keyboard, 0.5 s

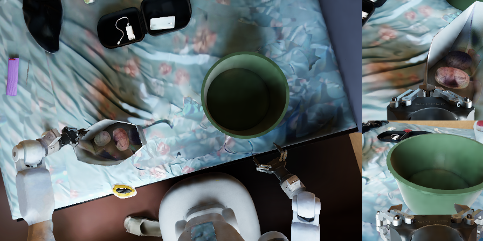R 303 1284 -77, -40 61 68, 86 0 51, 103. L -474 1258 2, 40 88 27, 60 -3 -80, 4. Camera 1488, -5 100 4, 100 5 0

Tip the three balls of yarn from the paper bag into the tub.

L> d76 r63 w33 i12 e2 j5 x4
